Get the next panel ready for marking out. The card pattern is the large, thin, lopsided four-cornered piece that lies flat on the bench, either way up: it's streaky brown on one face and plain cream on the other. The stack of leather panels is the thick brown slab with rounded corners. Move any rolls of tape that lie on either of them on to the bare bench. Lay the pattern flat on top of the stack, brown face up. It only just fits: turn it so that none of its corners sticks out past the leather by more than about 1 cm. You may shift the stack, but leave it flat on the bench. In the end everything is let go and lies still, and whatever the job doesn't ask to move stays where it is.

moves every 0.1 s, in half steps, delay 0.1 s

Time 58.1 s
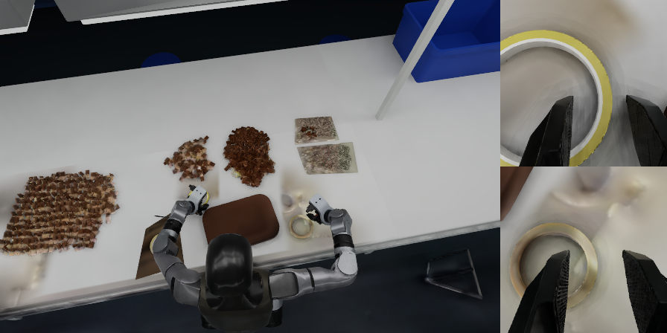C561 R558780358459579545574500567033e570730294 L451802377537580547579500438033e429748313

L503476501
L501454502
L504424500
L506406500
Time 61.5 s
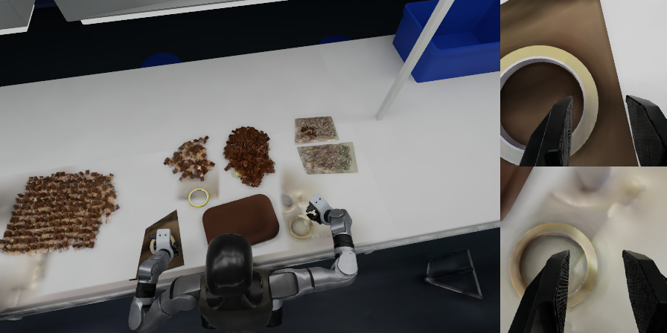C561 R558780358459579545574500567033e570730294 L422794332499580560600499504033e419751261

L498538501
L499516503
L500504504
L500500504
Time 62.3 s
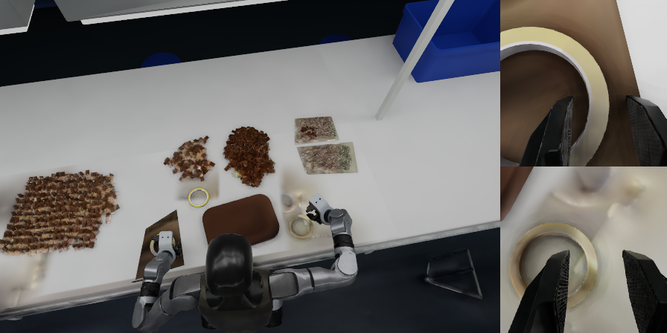C561 R558780358459579545574500567033e570730294 L421801333498581559600500503033e420753262

L499498503500500500466
L499498503500500500466
L500500500500500500481
L499500498500500500487
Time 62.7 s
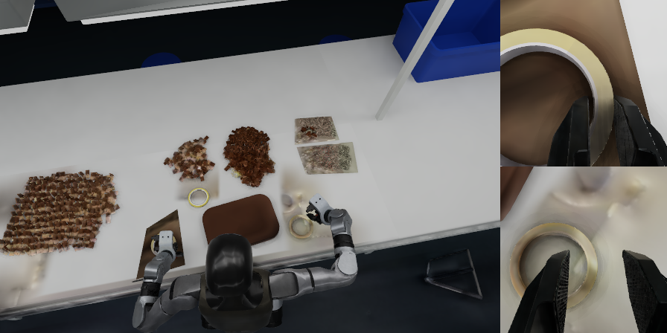C561 R558780358459579545574500567033e570730294 L422801333498580560600500503013e420753262

L499500498500500500487
L499500498500500500487
hold
hold
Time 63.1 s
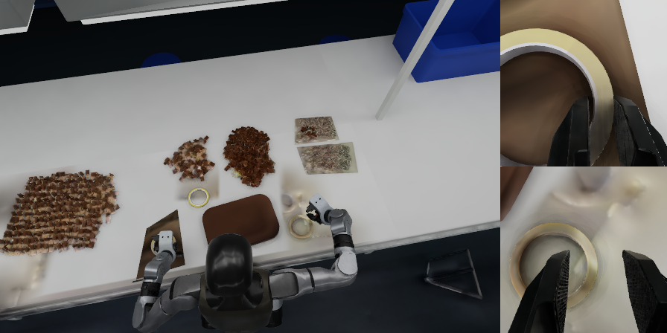C561 R558780358459579545574500567033e570730294 L421801333498580560600500503013e420753262

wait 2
L500480500
L500460500
L494428513
L488410526
L461434568
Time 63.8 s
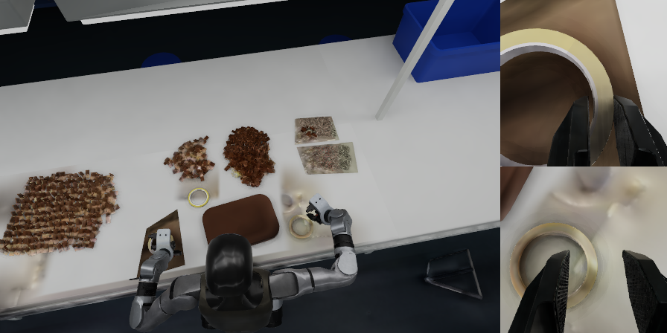C561 R558780358459579545574500567033e570730294 L420793334497580559600502503013e418751264

L437468600
L414500618
L404518615494496500490
L407536605494496500490
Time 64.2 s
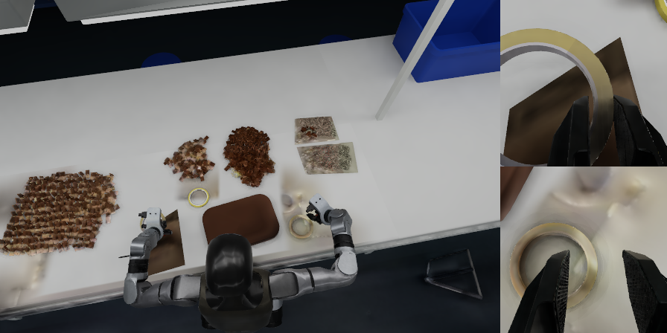C561 R558780358459579545574500567033e570730294 L411785354500578562600499501013e413746282

L410550591493496503490
L436572547491496505490
L460584508490498508490
L480570492494500507490
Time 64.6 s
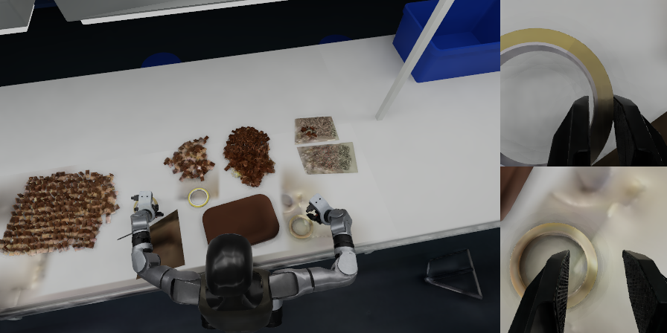C561 R558780358459579545574500567033e570730294 L399796368499581559600498503013e418744301

L489544506
L493516509
L494502507
L500500504
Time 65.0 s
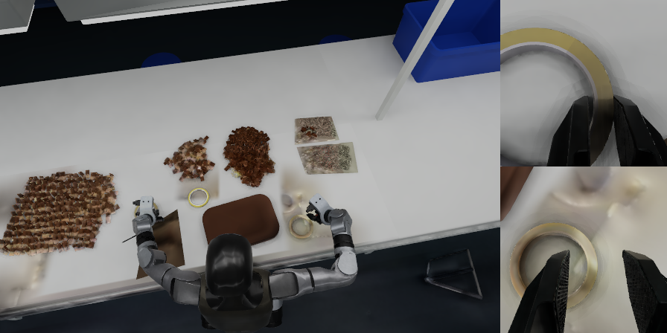C561 R558780358459579545574500567033e570730294 L397802368499580559600499503013e420747304

L500500504
L500500504
L500500504
L500500504
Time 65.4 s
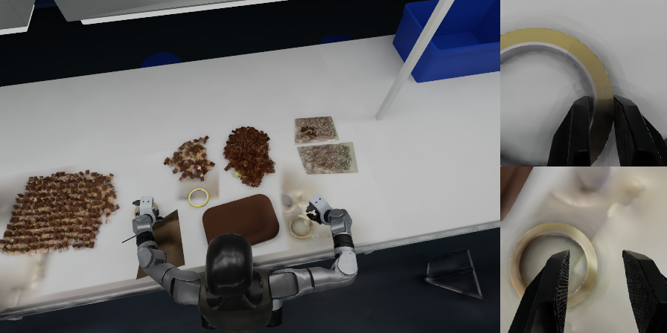C561 R558780358459579545574500567033e570730294 L397802368500580560600499503013e420747304

L500500504
L500500504
L500498504
L500500504
L500500504
L500500504
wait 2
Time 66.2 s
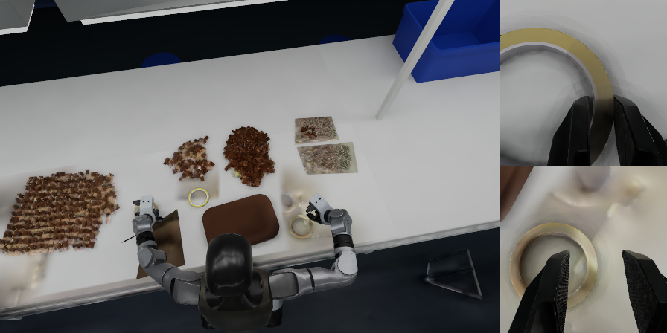C561 R558780358459579545574500567033e570729293 L397802368499580560600499503013e420746304

R497484482504498505500 L501500504501500502521
R495466463510498509500 L501498504501500502521
R483434444522496519500 L503476503501500502516
R469406441531494527500 L501452504
R458374445545492534500 L504420505
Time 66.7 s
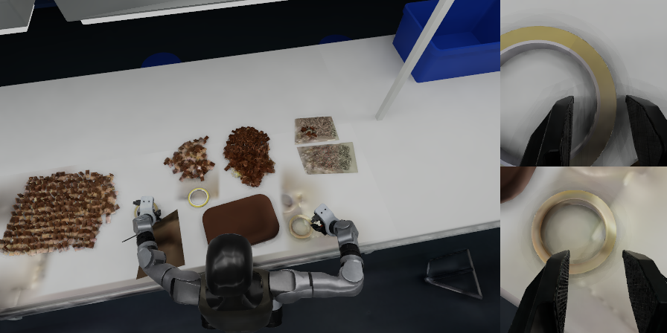C561 R560778341455578543575507566033e571722280 L397800367497581558600502503033e419745302

R460342455559492533500 L505400507
R474346437557490526500 L523392475511514494500
R478374408541490523500 L539390445516528492500
R479388403534490523500 L562398426529546491500
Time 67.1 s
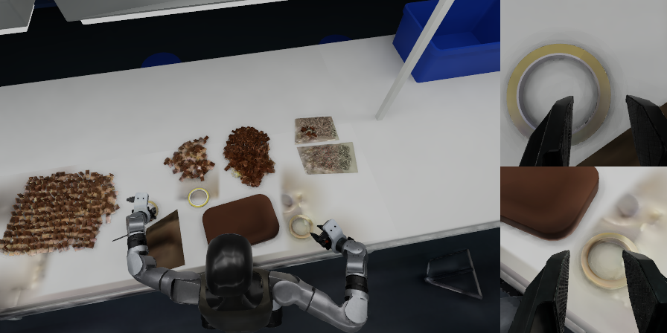C561 R555754329440550563573502568033e566722259 L396786360499581558600503498033e413739292

R479396403532492524500 L580404428538556488500
R483414419527492520500 L574410447543552490500e497482390
R487430430522494518500 L559400474547544493500e508498418
R491458459511496511500 L530422500536526499500
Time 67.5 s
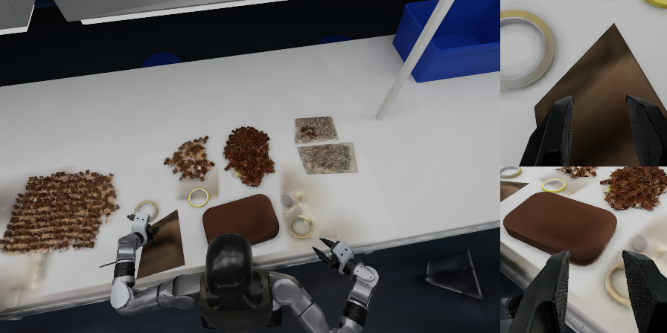C561 R553740315433532567571499571033e559724247 L407779345521574564596495473033e409735273

R497480480504500505500 L507452506518512504500
R497496493 L500472511510504503500
R500500494 L498484505
R502500495 L496486506
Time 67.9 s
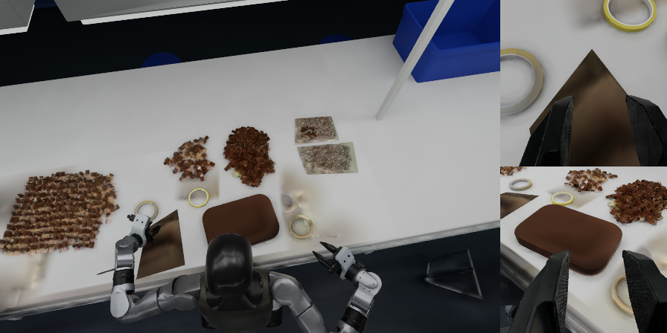C561 R552736312431528567569498572033e556724244 L410773345527567569594498465033e410735268

R502500495 L497488503
R503500497 L497490503
L498494501
hold
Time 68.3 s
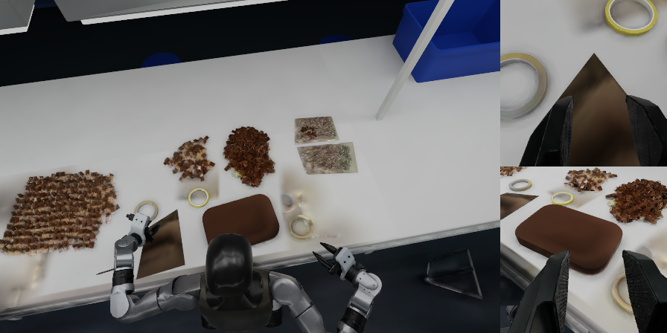C561 R552736312431528567570499572033e556724244 L410771345527566570594500465033e410735268

hold
hold
hold
L506518517496500501516
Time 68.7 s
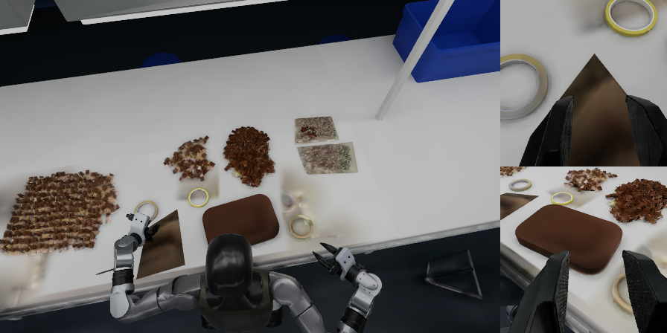C561 R552736312431528567570499572033e556723244 L409771345526566570594500465033e410735270

L513534536491500503516
L519568557481498507509
L524596564470498507500
L528620569463498510500
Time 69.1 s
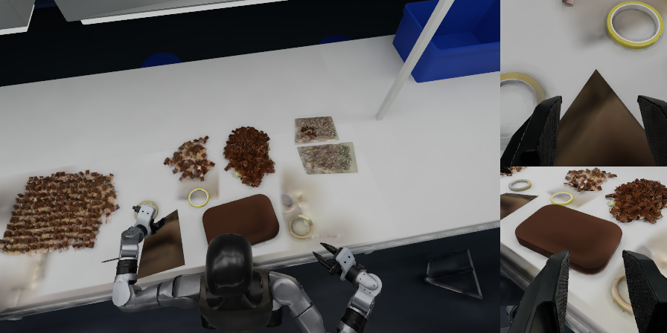C561 R552736311431528567570499571033e556723244 L413774355526567569593501463049e410737278

L524636566458496513500
L515634539463496514500
L501616519471498513500
L490584502485500510500
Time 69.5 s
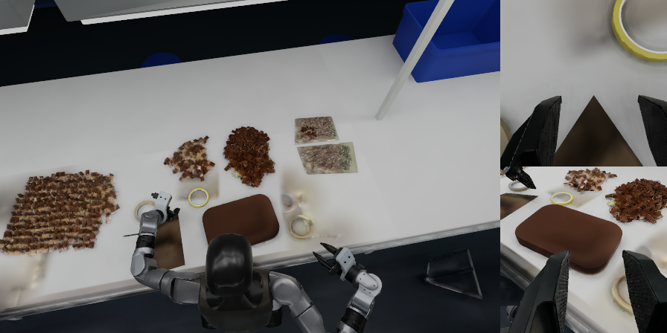C561 R552736311431528567570499571033e556723244 L420793368523579557593498464049e416745298

L493554503494502507500
L494534500
L501528502
L502520482
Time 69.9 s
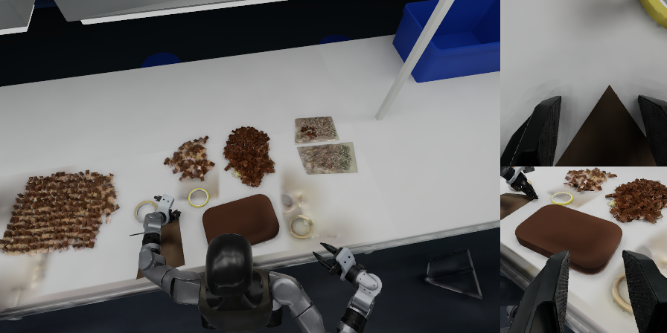C561 R552736311431528567570499571033e556723244 L418802369521581555594500465049e419748301

L501520461494500502500
L502518444492500501500
L502518435489500500500
L502518431489500500500
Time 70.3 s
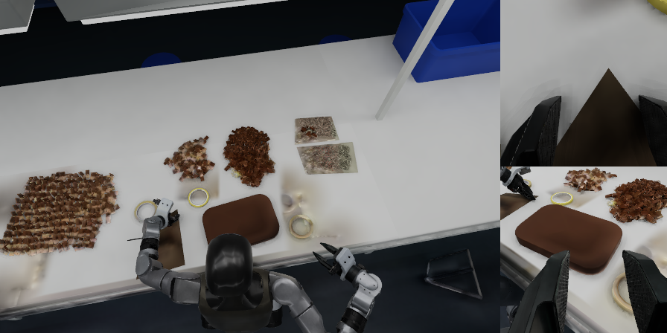C561 R552736311431528567570499571033e556723244 L417802365521580557593502464049e417749296

L502518431491500499500
L502518431491500499500
L501518429490498497500
L501518429490498497500
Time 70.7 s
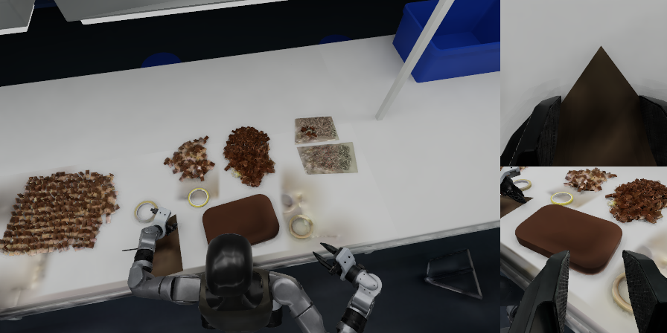C561 R552736311431528567570499571033e556723244 L416802355520580557593503463050e414747286

L499516430490498497500
L501516434490500497500e498496449
L501516434491500499500e500498453
L501506452491500499500
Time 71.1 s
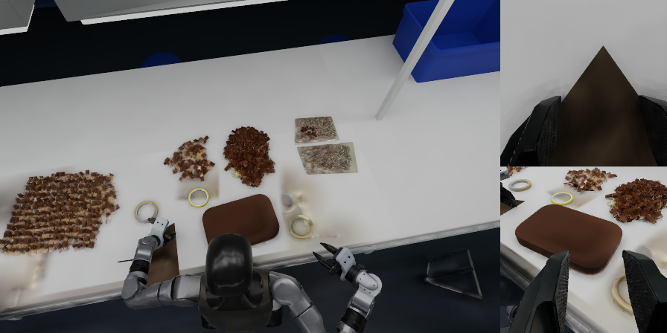C561 R552736311431528567570499571033e556723244 L415802345521579557593502464050e412745278

L501498468491500499500
L501488480491498499500
L502476489495498498500
L505450490499500503500
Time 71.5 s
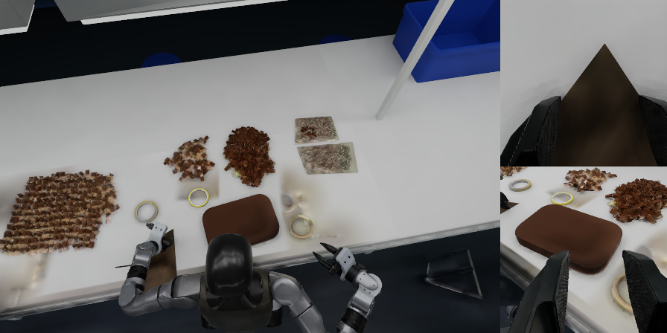C561 R552736311431528567570499571033e556723244 L415801339520582553593501464050e411741272

L503430486500502506500
L509432443505510526500
L513442408512516543500
L515442392522524558500
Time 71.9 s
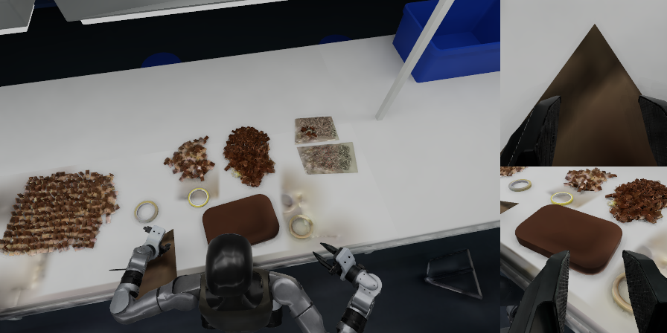C561 R552736311431528567570499571033e556723244 L414794328513586549592508462050e412733265

L512432406531530567500
L511438398528532571500
L514446390522532571500
L520456388518532566500
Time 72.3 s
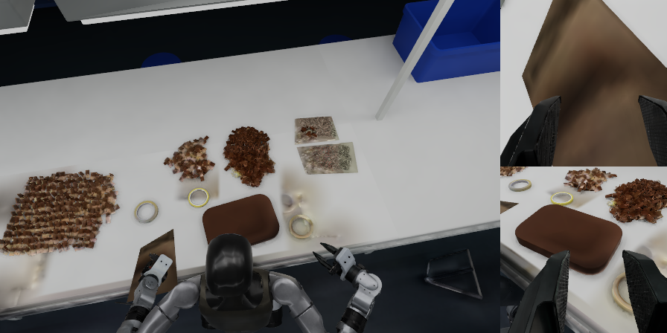C561 R552736311431528567570499571033e556723244 L414784303483579560573551454050e427718241

L526464386516532560500
L526476398511528547500e602462470
L525488407505520537500e581480483
L521498443502512516500
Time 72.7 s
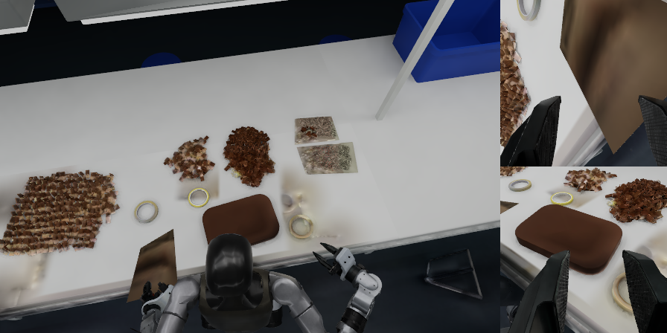C561 R552736311431528567570499571033e556723244 L416777286468563571542576451050e443709233

L517506466497504503500
L511506483
L507506485497496497500
L505506485497496497500
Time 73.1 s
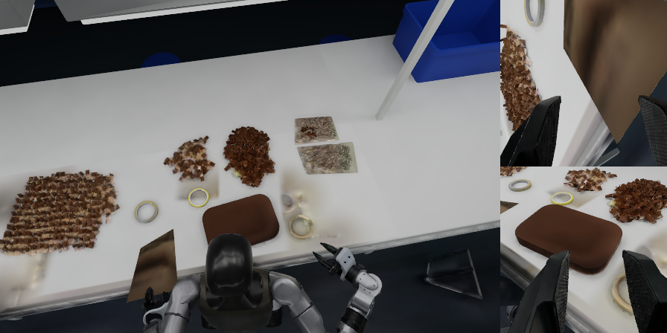C561 R552736311431528567570499571033e556723244 L417777284469562572538578450050e447708232

L504506483497494497500
L502504489497496499500
L502502493
L499502496
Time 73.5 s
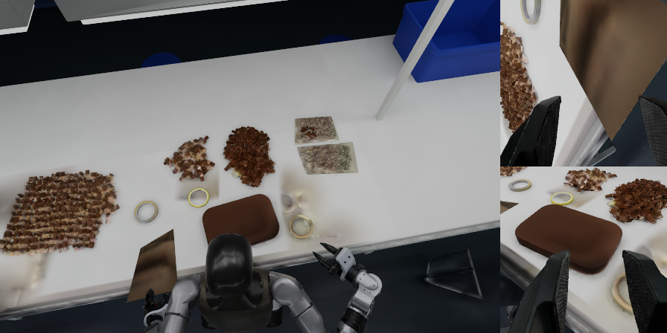C561 R552736311431528567570499571033e556723244 L418778282469563571540577450050e447708232

hold
hold
hold
hold
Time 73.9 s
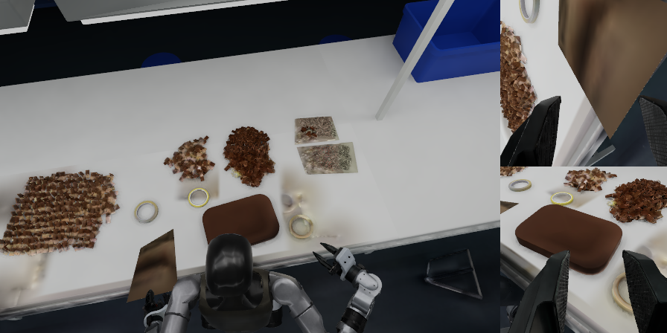C561 R552736311431528567570499571033e556723244 L418778282469563571540576449050e448709232

L500510500512496508482
L499522498523494517482
L501540497538490528490
L504554492547490536500
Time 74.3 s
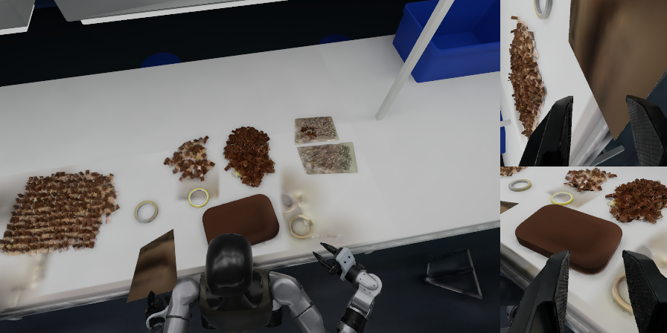C561 R552736311431528567570499571033e556723244 L417780283459548577534587464033e450719231

L507566489553488540500
L508574486552490542500
L509582484534494539500
L508588482513498534500
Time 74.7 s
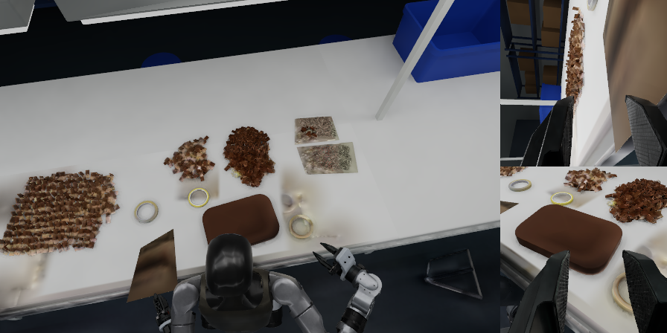C561 R552736311431528567570499571033e556723244 L417790283446511583514599496032e453741233

L498568501500500523500
L491550521495502515500
L482522537496502508500
L476508545
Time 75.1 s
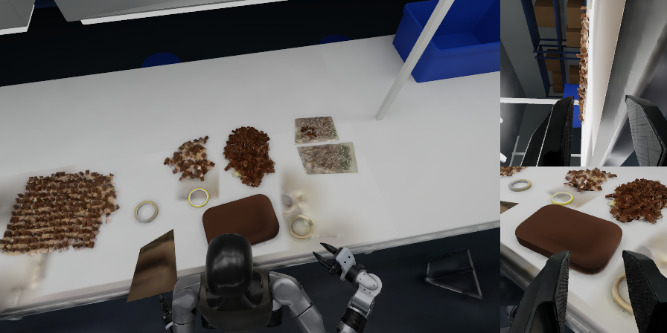C561 R552736311431528567570499571033e556723244 L416802286445501583501600500032e451756241

L482500532
L491496521
L497498510
L496496508
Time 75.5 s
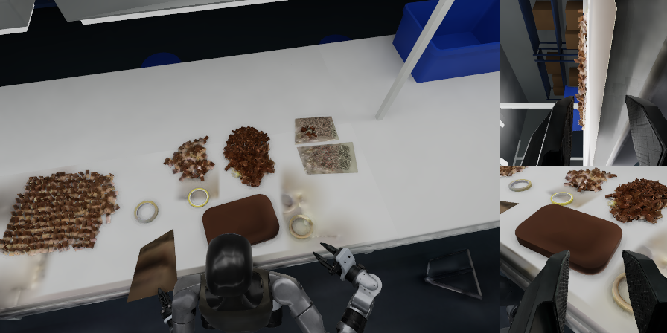C561 R552736311431528567570499571033e556723244 L414803290445501584499600498032e450757243

L496496508
L496496508
L498498505
hold
hold
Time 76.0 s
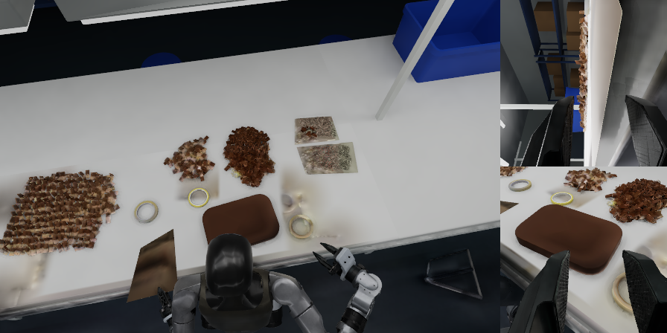C561 R552736311431528567570499571033e556723244 L414802291446501584499600499032e450757243

hold
L500500500500500500468
L500500500500500500468
L500500500500500500483
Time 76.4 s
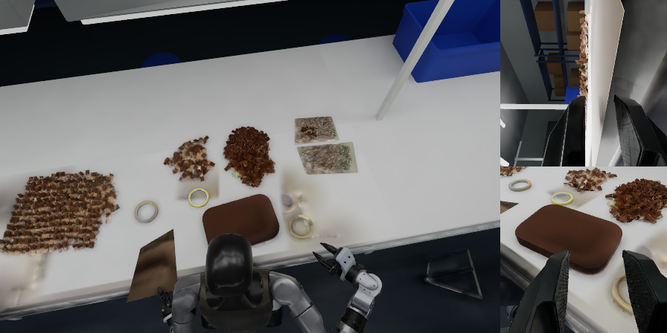C561 R552736311431528567570499571033e556723244 L414802291446500584499600499009e450757243

hold
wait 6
L500484500
L499466503
L490434508503500503499
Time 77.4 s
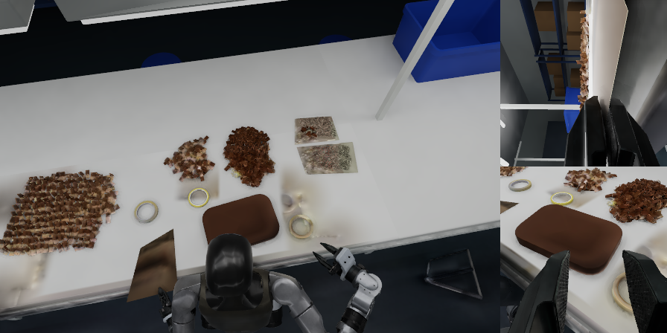C561 R552736311431528567570499571033e556723244 L414801290446502584500600498001e450756242

L481408513510498505499
L500392545513516506499
L522388575511534507499
L559414606508556504499
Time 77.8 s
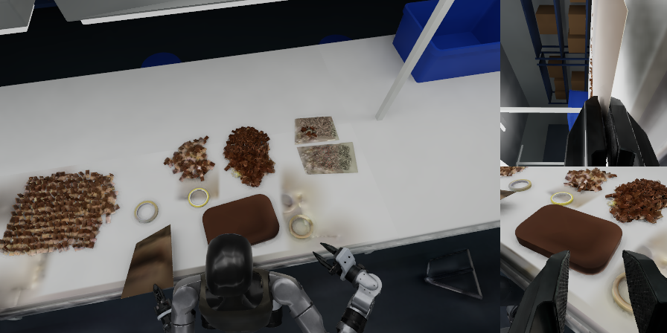C561 R552736311431528567570499571033e556723244 L413785296453500588499600499001e449747236

L588444621503570501499
L611464619500578500499
L619468614498578501499
L628470602496578501499
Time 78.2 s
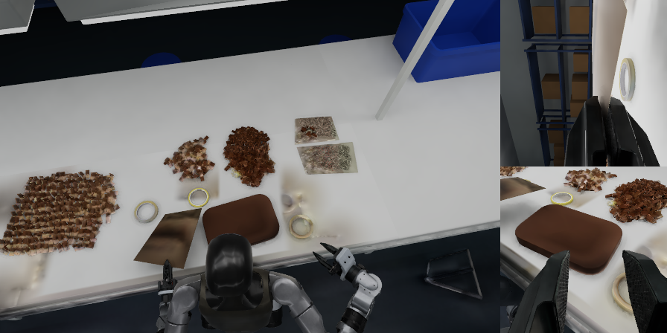C561 R552736311431528567570499571033e556723244 L430778316495502600498600498001e439746238

L635468593494578502499
L643470579492576501499
L645468570492574501499
L642472560492570501499
